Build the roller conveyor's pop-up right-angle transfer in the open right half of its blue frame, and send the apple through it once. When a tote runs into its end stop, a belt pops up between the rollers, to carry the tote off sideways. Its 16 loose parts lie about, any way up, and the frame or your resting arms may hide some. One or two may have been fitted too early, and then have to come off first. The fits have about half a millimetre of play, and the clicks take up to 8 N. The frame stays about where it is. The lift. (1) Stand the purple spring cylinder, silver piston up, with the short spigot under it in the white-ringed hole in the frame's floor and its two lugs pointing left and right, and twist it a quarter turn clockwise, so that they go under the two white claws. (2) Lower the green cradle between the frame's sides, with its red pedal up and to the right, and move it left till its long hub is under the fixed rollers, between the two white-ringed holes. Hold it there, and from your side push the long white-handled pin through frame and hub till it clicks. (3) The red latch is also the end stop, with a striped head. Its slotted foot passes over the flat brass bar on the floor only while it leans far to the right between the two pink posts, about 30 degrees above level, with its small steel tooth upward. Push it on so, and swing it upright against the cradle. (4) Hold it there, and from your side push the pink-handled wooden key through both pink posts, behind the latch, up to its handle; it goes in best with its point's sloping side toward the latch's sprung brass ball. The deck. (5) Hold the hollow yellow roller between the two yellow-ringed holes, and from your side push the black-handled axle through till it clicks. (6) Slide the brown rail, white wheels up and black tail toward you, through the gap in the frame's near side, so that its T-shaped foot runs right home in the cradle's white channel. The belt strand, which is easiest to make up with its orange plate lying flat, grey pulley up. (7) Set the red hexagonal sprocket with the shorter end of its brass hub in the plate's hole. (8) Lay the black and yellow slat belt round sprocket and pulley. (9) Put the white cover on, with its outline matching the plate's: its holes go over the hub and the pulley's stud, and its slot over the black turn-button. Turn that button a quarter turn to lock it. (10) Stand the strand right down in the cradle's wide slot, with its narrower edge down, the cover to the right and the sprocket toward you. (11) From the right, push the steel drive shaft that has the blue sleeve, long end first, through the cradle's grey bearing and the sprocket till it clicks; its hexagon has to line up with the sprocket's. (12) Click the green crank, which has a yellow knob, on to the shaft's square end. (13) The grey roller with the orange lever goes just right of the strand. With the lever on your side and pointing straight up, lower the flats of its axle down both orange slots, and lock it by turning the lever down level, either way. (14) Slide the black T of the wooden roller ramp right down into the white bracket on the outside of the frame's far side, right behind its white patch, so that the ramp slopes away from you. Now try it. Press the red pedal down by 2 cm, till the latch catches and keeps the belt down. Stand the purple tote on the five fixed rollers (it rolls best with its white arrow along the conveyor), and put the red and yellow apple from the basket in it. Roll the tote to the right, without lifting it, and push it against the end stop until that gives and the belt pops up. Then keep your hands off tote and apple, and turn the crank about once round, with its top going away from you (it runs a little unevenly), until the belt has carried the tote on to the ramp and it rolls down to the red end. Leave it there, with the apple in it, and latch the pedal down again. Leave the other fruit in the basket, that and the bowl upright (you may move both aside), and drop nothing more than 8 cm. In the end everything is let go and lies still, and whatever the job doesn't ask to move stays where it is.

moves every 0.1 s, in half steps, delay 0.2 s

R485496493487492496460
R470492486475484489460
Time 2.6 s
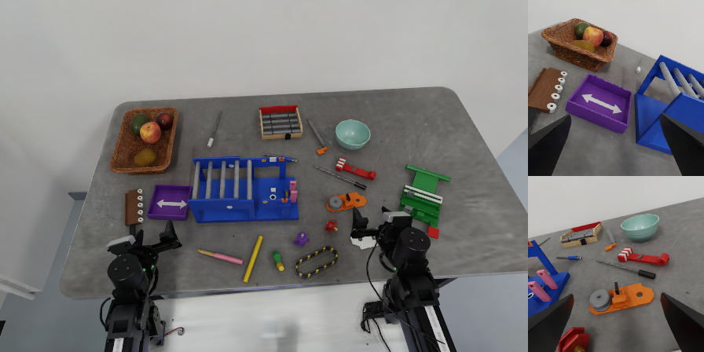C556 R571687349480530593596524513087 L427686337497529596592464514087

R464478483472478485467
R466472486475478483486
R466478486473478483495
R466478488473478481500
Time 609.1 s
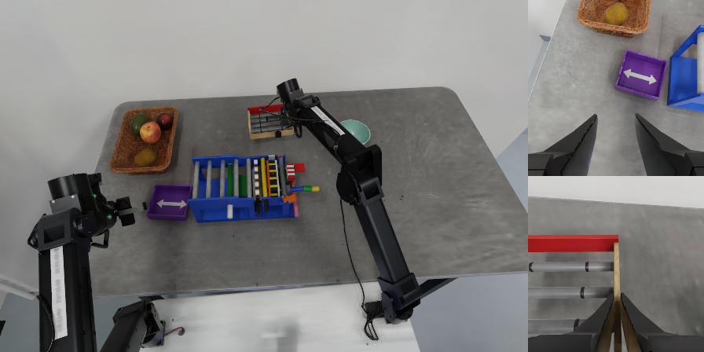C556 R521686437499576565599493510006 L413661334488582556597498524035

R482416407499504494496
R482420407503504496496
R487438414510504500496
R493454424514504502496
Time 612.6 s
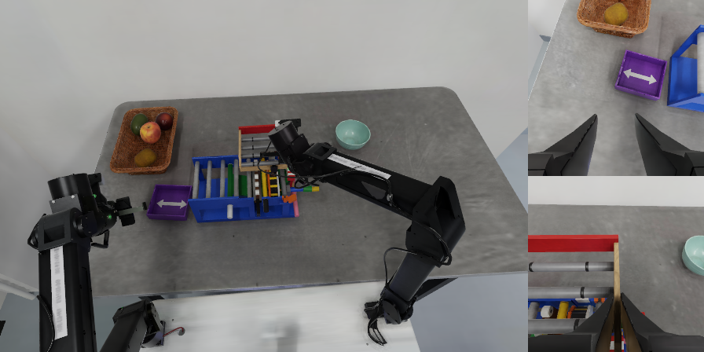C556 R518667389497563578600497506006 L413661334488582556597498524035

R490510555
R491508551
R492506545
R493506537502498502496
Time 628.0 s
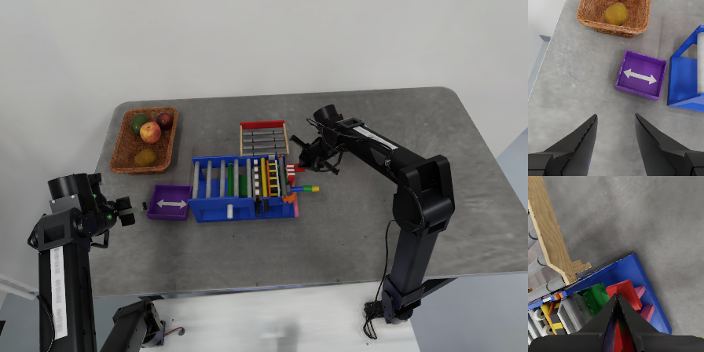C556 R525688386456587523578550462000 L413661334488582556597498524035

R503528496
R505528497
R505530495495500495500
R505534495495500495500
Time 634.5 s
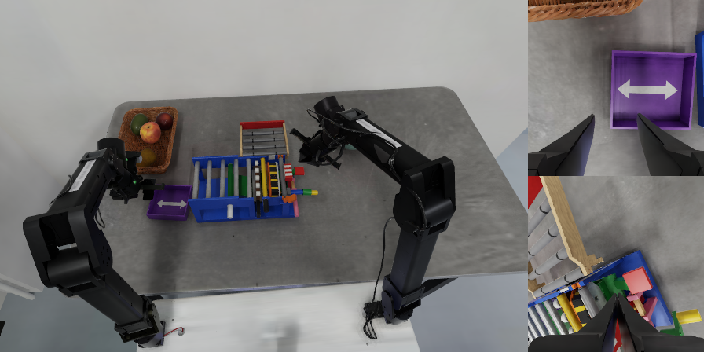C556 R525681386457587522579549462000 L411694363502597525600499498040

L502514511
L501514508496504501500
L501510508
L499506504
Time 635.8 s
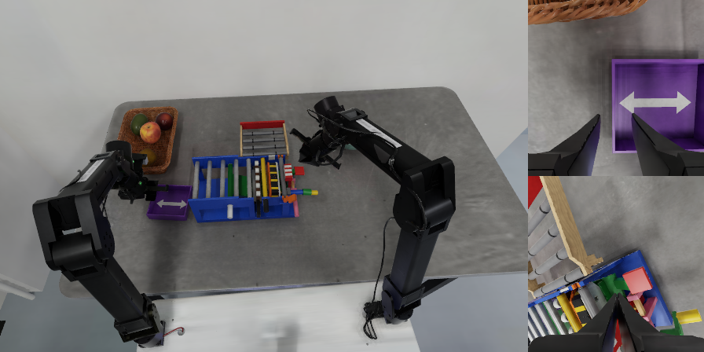C556 R525681386457587522579549462000 L411703367502597524600499495029

L499524504
L500526500
L502524500
L502520500
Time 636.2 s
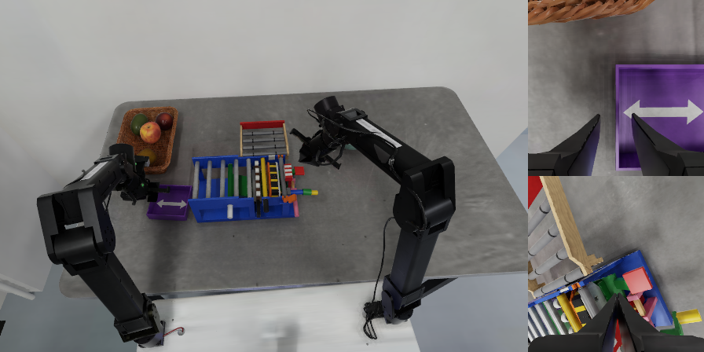C556 R525681386457587522579549462000 L410707369501597525600500495029

L502520500
L500520498
L502520498
L502514498
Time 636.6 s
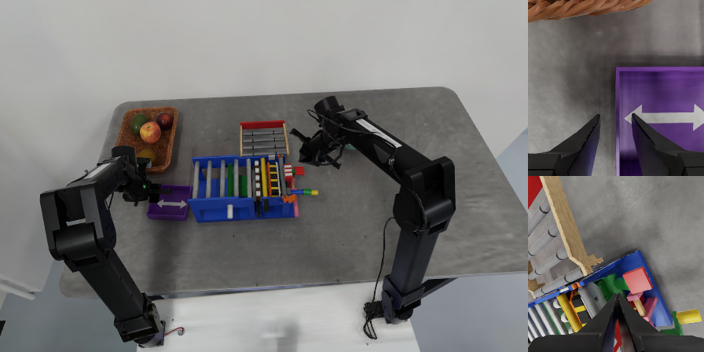C556 R525681386457587522579549462000 L410710370501597525600500495029

L501510496
L501506496
L501506496
L501506494
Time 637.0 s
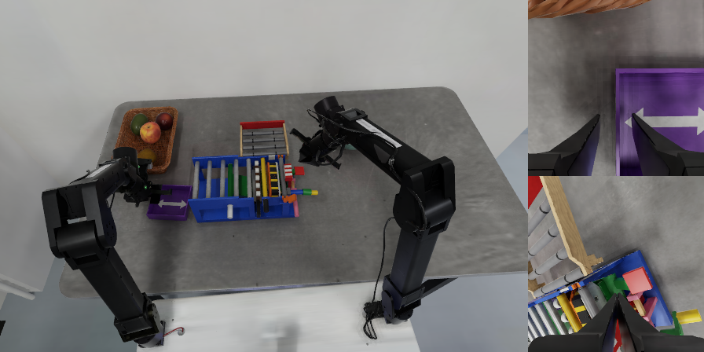C556 R525681386457587522579549462000 L410711370501597525600500494029

L501506494
L501504496
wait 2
L500502498500500500472
L500502498500500500472
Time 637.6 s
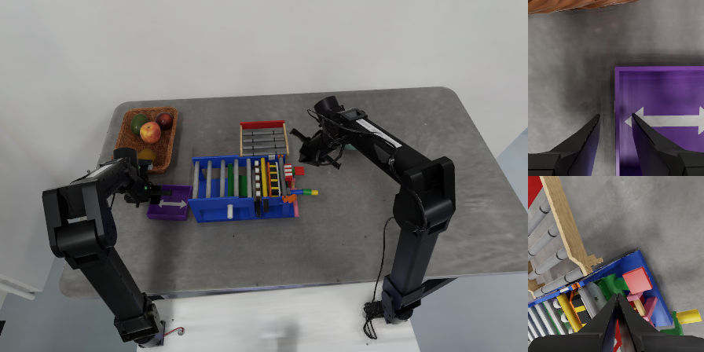C556 R525681386457587522579549462000 L410712370501597524600500495029

L500500500500500500485
hold
hold
hold
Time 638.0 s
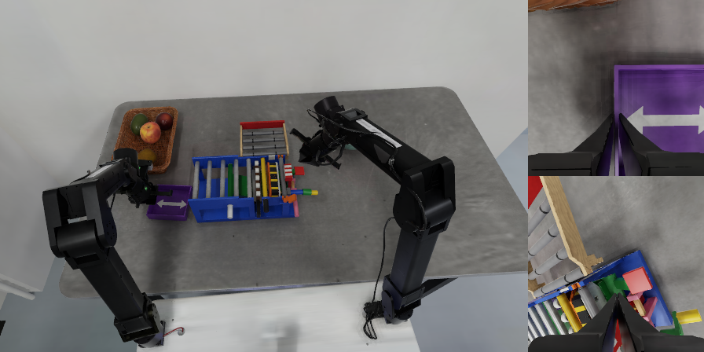C556 R525681386457587522579549462000 L410712370501597524600500495003

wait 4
L500476500
L500454500
L501424494
L502410486
L503398484
L501392486
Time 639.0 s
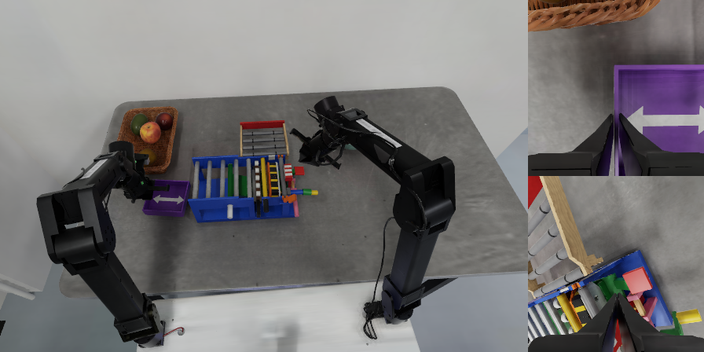C556 R525681386457587522579549462000 L410703369500597524600501495003

L504388499
L507390505
L541410511497498495498
L573430513493496495498
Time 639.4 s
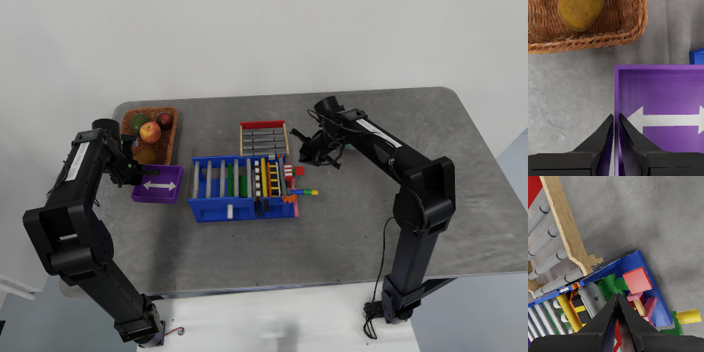C556 R525681386457587522579549462000 L409681370499597526600502495003

L590460510493494495498
L580480506494492497498
L570490505494490497498
L572494505498490498498
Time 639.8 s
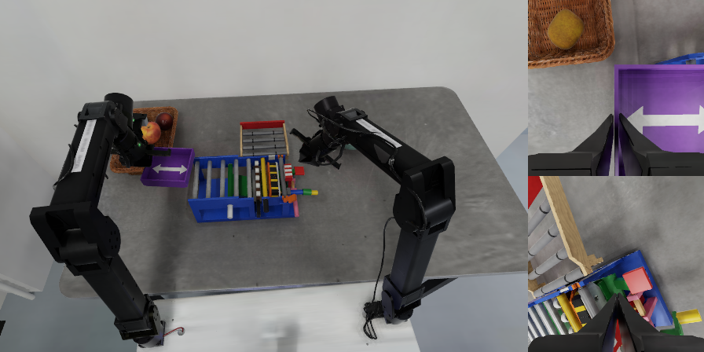C556 R525681386457587522579549462000 L420669373501597524600500495003

L575498501498490498498
L575498501498492500498
L573500499500492500498
L568502496500490500498
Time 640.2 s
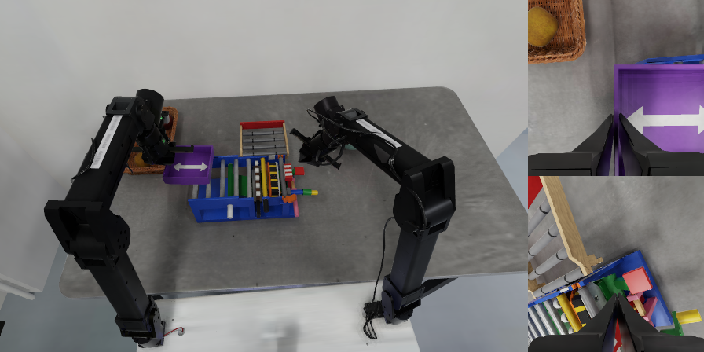C556 R525681386457587522579549462000 L436668374501598522600500499003

L560502497500490498498
L543504498500492498498
L529510499
L520516500
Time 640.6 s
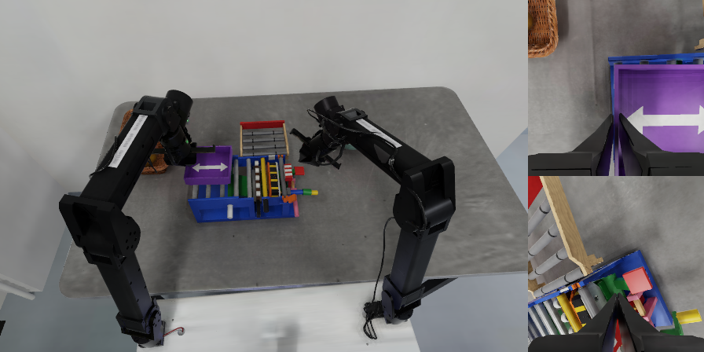C556 R525681386457587522579549462000 L449669373500598521600499502003

L516520499
L514518501
L512512502502496500498
L510510502
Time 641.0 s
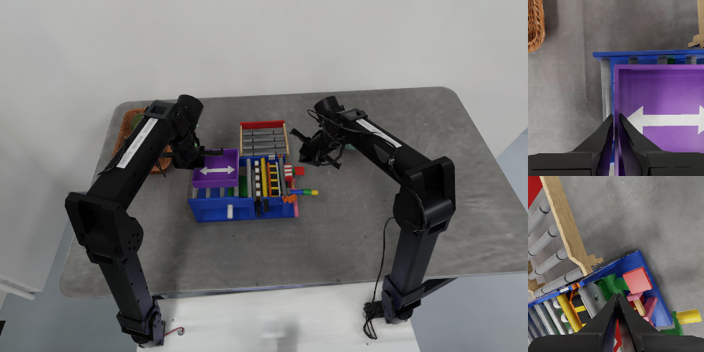C556 R525681386457587522579549462000 L453672372500598520600499504003

L510512500
L510512500
L508508501
L504504503
